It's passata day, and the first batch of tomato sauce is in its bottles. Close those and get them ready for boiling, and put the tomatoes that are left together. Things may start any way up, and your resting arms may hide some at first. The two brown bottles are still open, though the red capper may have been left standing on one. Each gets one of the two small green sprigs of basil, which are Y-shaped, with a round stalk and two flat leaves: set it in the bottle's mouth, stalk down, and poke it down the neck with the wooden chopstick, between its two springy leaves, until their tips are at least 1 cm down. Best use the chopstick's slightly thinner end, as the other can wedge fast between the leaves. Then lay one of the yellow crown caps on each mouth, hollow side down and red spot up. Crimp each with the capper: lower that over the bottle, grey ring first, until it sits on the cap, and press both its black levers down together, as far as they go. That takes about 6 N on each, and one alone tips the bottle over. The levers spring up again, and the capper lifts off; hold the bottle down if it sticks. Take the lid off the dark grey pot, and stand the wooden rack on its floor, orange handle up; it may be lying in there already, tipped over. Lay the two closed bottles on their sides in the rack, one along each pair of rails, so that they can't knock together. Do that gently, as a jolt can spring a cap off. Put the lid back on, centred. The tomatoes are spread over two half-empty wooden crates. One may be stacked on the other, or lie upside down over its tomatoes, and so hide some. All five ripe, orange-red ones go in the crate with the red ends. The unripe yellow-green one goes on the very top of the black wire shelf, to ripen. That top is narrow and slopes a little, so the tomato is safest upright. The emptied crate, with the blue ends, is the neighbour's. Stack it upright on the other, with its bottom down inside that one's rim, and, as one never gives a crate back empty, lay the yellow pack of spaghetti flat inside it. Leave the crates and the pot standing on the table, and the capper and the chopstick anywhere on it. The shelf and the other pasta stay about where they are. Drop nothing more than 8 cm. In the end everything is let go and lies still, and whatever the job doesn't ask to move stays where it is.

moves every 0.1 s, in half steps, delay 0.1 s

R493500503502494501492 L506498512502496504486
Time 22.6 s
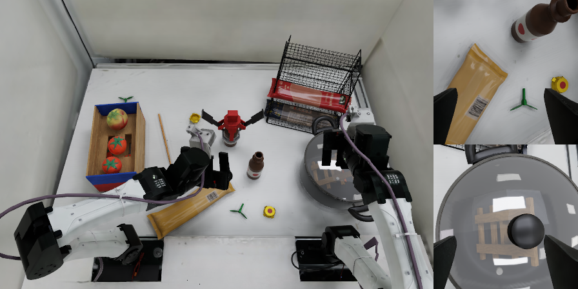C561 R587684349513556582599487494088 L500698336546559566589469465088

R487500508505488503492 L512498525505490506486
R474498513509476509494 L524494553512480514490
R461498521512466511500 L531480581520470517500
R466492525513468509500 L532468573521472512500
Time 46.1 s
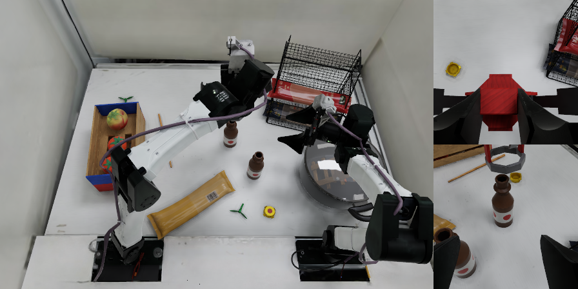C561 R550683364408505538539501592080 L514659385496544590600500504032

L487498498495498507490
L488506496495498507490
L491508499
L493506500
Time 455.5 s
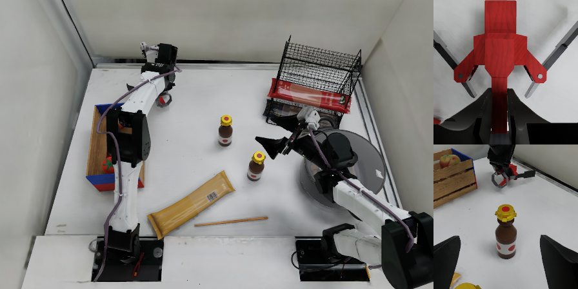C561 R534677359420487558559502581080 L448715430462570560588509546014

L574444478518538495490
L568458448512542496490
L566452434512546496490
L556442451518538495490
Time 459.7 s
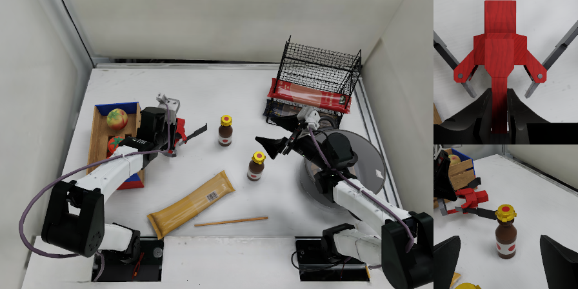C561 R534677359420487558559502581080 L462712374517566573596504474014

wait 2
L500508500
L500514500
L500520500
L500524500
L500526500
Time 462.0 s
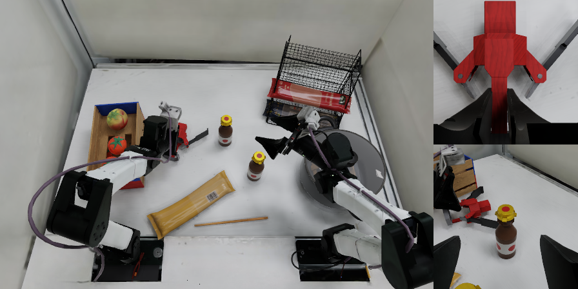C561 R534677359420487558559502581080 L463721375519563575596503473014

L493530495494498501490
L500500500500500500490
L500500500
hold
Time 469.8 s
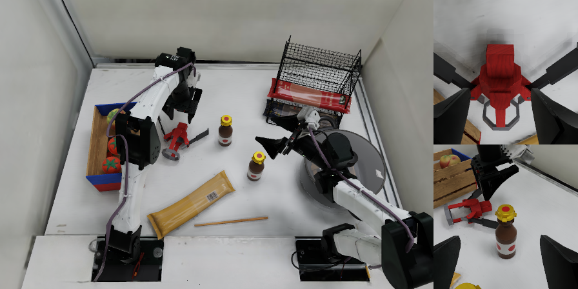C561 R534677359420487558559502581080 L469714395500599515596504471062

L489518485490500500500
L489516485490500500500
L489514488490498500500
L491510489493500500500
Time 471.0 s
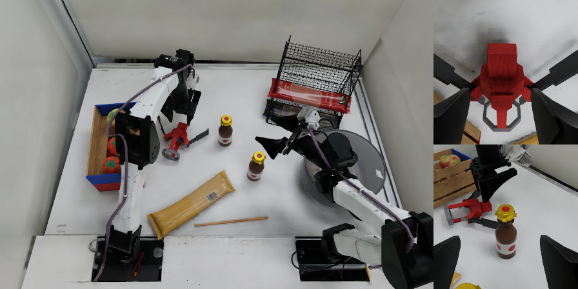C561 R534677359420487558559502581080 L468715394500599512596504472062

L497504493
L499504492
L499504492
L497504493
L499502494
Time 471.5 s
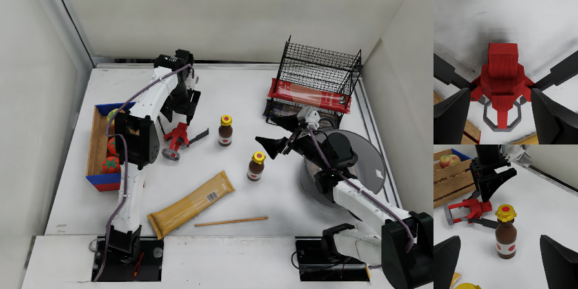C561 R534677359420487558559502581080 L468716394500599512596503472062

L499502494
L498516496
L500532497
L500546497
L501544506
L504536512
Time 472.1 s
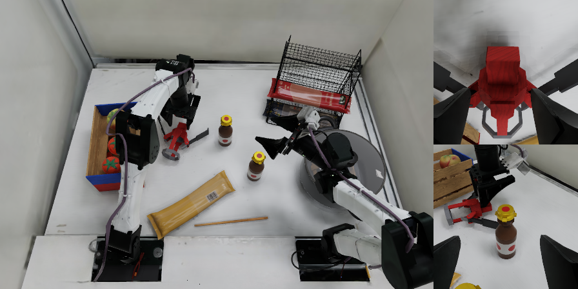C561 R534677359420487558559502581080 L467721392499600508596503472062

L504524515507502497500
L502522514506502499500
L502520511
L502518511
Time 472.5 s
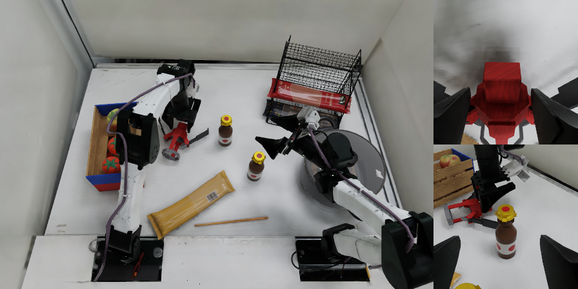C561 R534677359420487558559502581080 L468725393499600509596503472062

L501520508
L499522504
L499522504
L499518504
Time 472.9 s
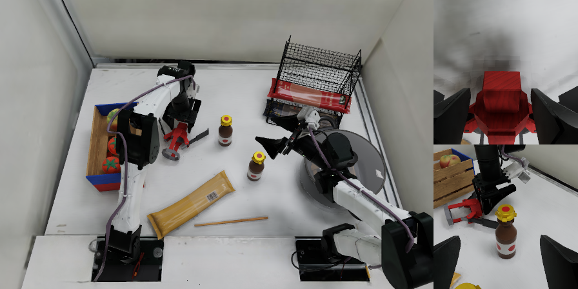C561 R534677359420487558559502581080 L468728394500599510596503472062

L499512504
L499510504
L499510502
L499508502
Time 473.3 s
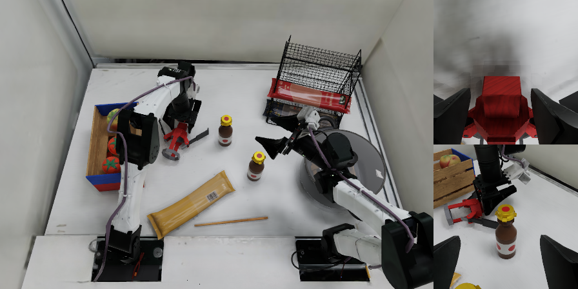C561 R534677359420487558559502581080 L468728394500599511596503472062

L498508499
L498508499
L498508499
L498508499
L499508502
L499506502
L499506502
L499506502
L499506502
L499506502
L499506502
L499506502
L499506502
L499506502
L499506502
L499506502
L499506502
L499506502
L499506502
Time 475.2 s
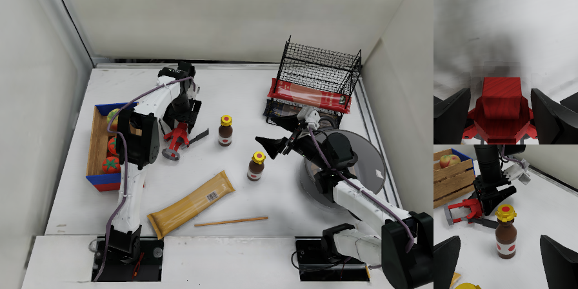C561 R534677359420487558559502581080 L468729394500599511596503471062

L500506500
L500506500
L499506502
L500506500
L500506500
L500506500500500500460
L500506500500500500460
L500506500500500500460
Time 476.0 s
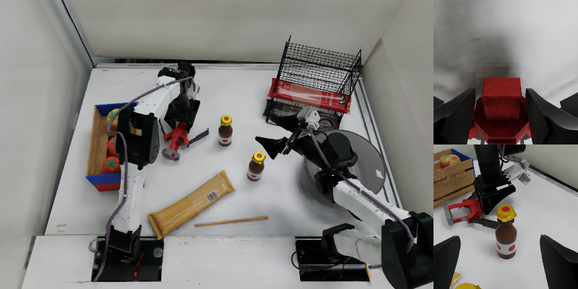C561 R534677359420487558559502581080 L468729394500599511596503471041

L498506499499500502469
L498506499499500502469
L498506499499500502469
L498496499
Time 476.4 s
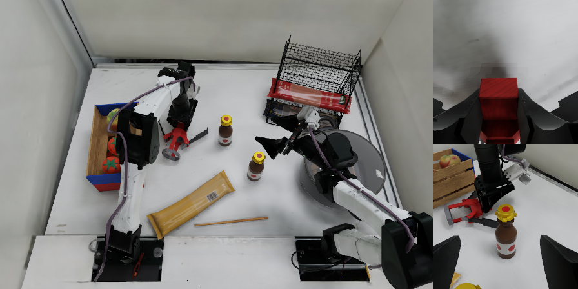C561 R534677359420487558559502581080 L468729394500599511596503471032

L498486499
L498464499
L497440498
L501420496
L504410491
L501426484
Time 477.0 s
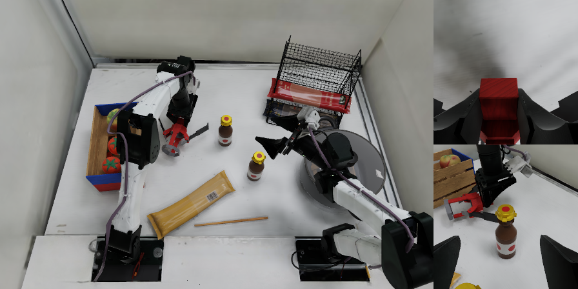C561 R534677359420487558559502581080 L469722396501599513596503471032

L499446477492502504490
L495472472489500505490
L496486475489500505490
L498490482493500503490
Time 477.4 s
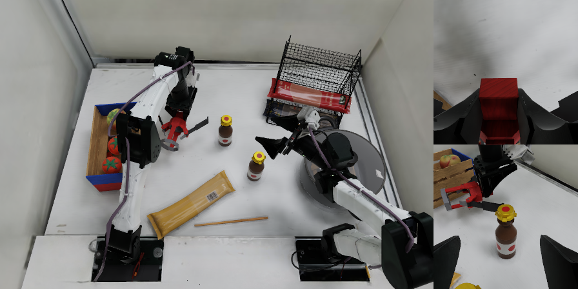C561 R534677359420487558559502581080 L468714396501599513596503471032

L499490487
L501488491
L501488491
L501488491
L501488491
L501488491
L501488491
L501488491
L501488491
L503488492
L500488493
L499488494
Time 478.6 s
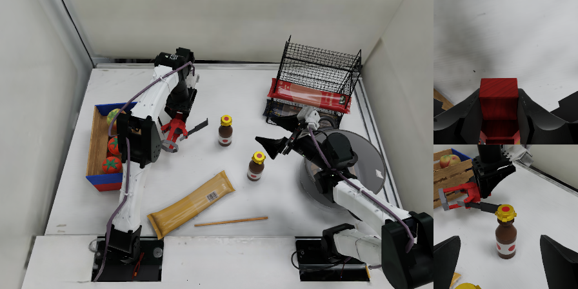C561 R534677359420487558559502581080 L468715395500599511596503471032

L501488496
L501488496
L500488497
L500488497
L500488497
L500488497
L500488497
L500488497
L501488496
L501488496
L506472495507502500490
L512456494513502499490
L518428495526504498490
L526392498539506496490
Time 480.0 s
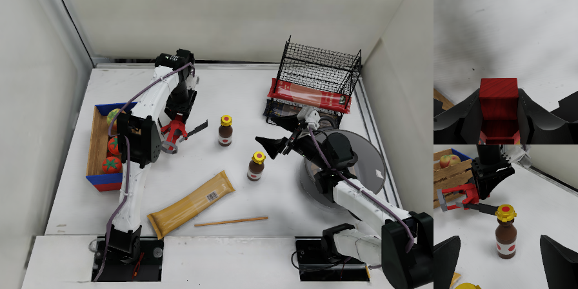C561 R534677359420487558559502581080 L468715393499600509596503471032

L525382506543506494490
L526372511549504493490
L522380513549502493490
L519402508542502495490
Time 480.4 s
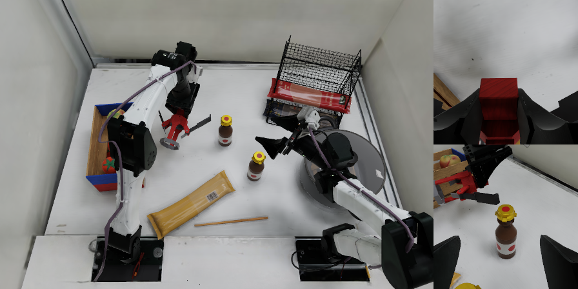C561 R534677359420487558559502581080 L471702392503597525595506468032

L521398508544502497490
L525390513548504494490
L522392513546502493490
L522384513549502493490
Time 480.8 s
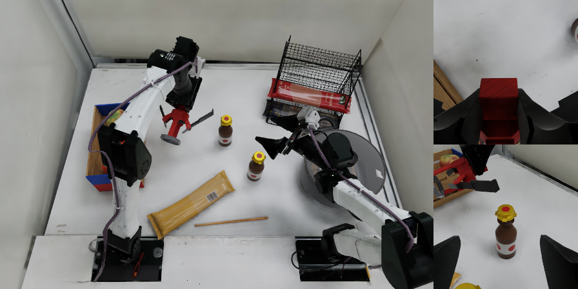C561 R534677359420487558559502581080 L474691391504592540594510467032

L520378514551502494490
L520386514548502494490
L526386511553502491490
L532388510557500489490
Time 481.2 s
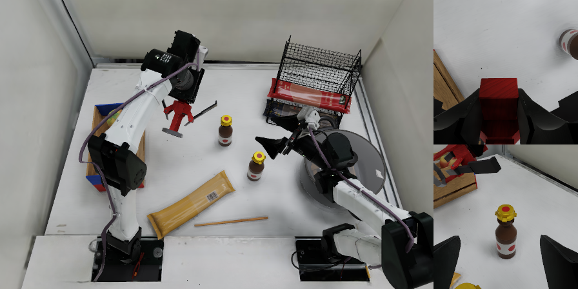C561 R534677359420487558559502581080 L476678391507583555593514467032

L543402508562498485490
L554408513568496479490
L562418516570492473490
L564420523571488469490
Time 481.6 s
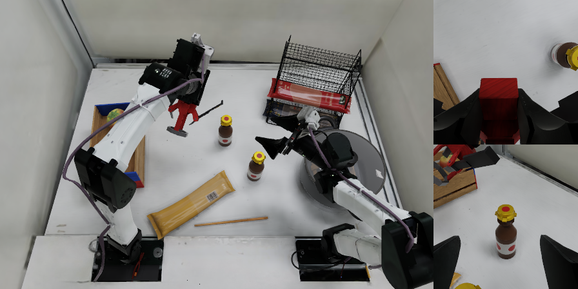C561 R534677359420487558559502581080 L482673387511572569592518467032

L565414529574486464490
L565410529575486462490
L565402526576486461490
L564394523576484458490
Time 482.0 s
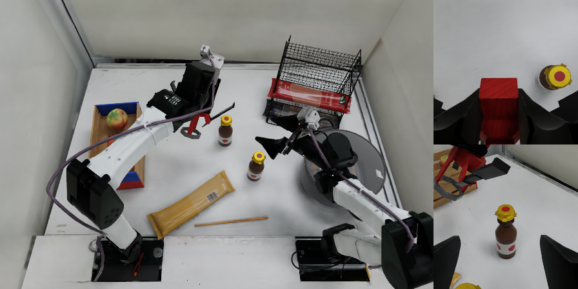C561 R534677359420487558559502581080 L490673386515554583594519471032

L562390519577484456490
L558388514576484453490
L551388511575486455490
L543386508570486456490
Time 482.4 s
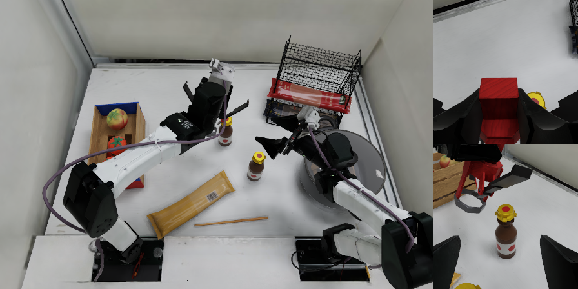C561 R534677359420487558559502581080 L500673386517530594596516477032

L531386507562488460490
L525394506555488463490
L521414505547490467490
L519434504537492472490
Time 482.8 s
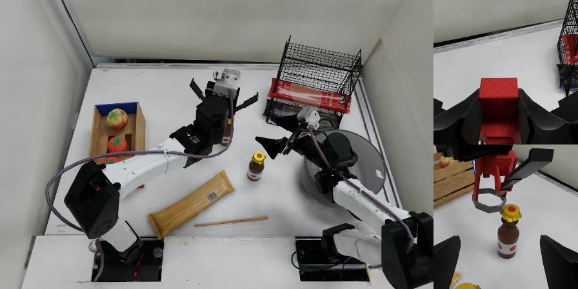C561 R534677359420487558559502581080 L505667386517509598598512482032

L513456502528494478490
L509468501521496480490
L506472499517498483490
L506476499515498486490
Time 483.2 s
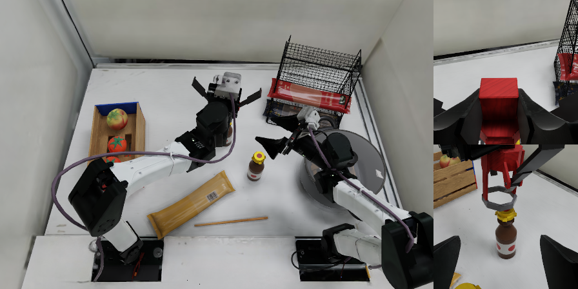C561 R534677359420487558559502581080 L507665386515498599599508486032

L507478500512498486490
L508476499512500486490
L508474499512500486490
L507472497511500488490
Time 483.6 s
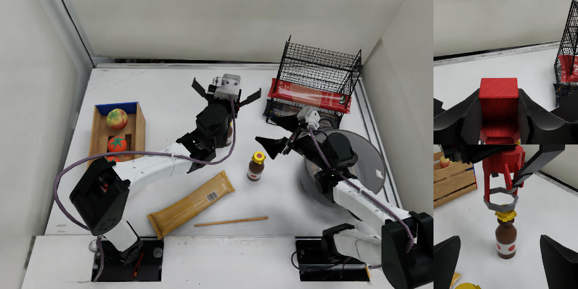C561 R534677359420487558559502581080 L507666387514496599599507486032

L507472497511500488490
L507472497511500488490
L507472497511500488490
L507472497511500488490
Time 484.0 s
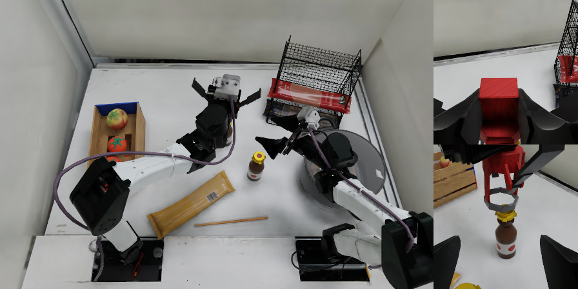C561 R534677359420487558559502581080 L507666387514496599599507486032

L507472497511500488490
L507472497510500490490
L507472497510500490490
L507474497510500490490
L507474497510500490490
L507474497510500490490
L507474497508500489490
L507474497508500489490
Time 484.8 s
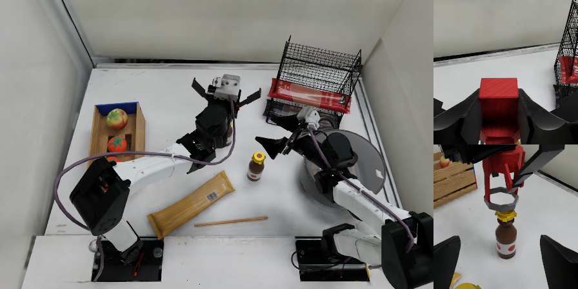C561 R534677359420487558559502581080 L507665387514495599599507486032

L507476497508500489490
L507476497508500489490
L507476497508500489490
L507476497508500489490
L507476497508500489490
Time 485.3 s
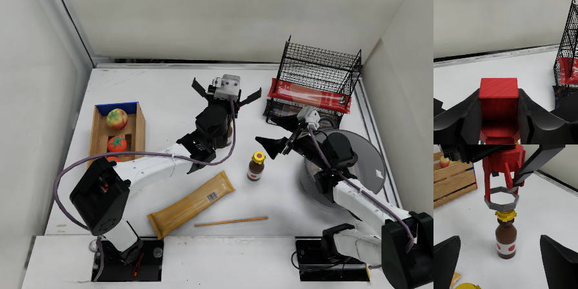C561 R534677359420487558559502581080 L507665386514495599599506487032

L506480499507500490490
L504484501506500492490
L504486501505500493490
L504486501505500493490
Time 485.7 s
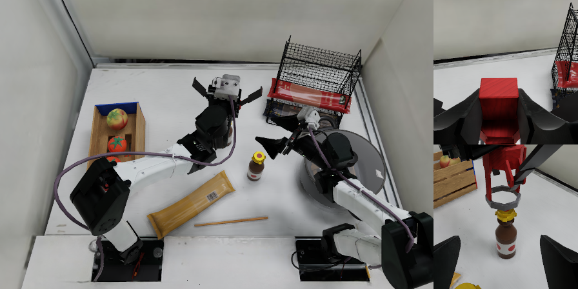C561 R534677359420487558559502581080 L508664386514493599599505487032

L503486500505500493490
L503486500505500493490
L503486500505500493490
L503484500505502493490
L503484500505502493490
L503486500505500493490
L503488500503500495490
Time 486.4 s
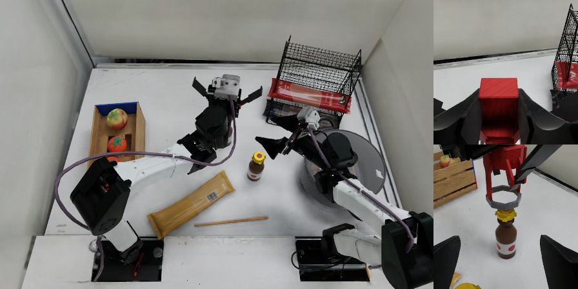C561 R534677359420487558559502581080 L508664386513493599599504487032

L503488500503500495490
L503490500
L503490500
L503494500
L502500501
L500506500
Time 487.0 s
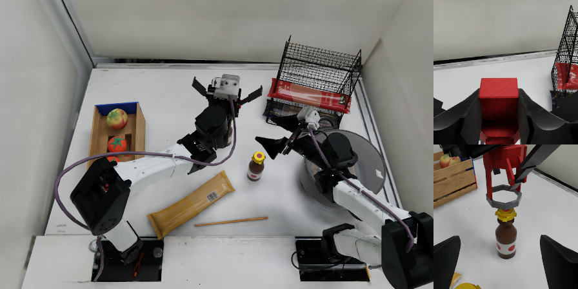C561 R534677359420487558559502581080 L508663386513492599599504487032

L500512500
L500512500
L500510503502502494490
L500502503502502494490
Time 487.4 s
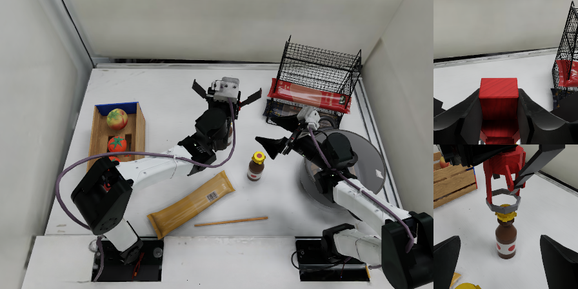C561 R534677359420487558559502581080 L507666386513493599599504487032

L500496503502502494490
L500494503502502494490
L502494501502502494490
L502494501502502494490
L502492501502502494490
L500494503502502494490
L500494503502502494490
L500492503502502494490
L502492501502502494490
L502494501502502494490
L500494503502502494490
L500494503502502494490
L500492503502502494490
L502494501502502494490
L502492501502502494490
L500494503502502494490
L500494503502502494490
L500494503502502494490
L502492501502502494490
L502492501502502494490
L502494501502502494490
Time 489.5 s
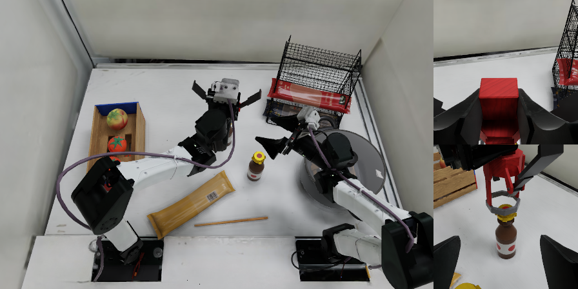C561 R534677359420487558559502581080 L507667386513493599599504487032

L502494501503502495490
L502494501503502495490
L502494501
L502494501
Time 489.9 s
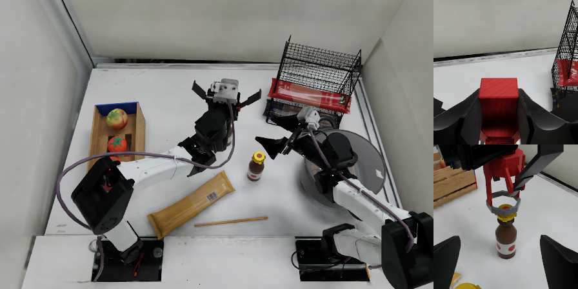C561 R534677359420487558559502581080 L507667386513492599599503487032

L502494501
L502496501
L502500504
L503506502
L506510502
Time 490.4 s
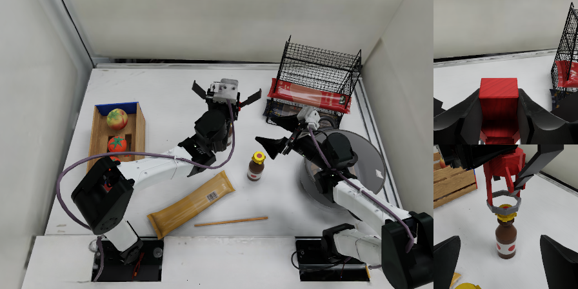C561 R534677359420487558559502581080 L507666386513491599599502487032

L506516502
L506514502
L503512502
L504506501
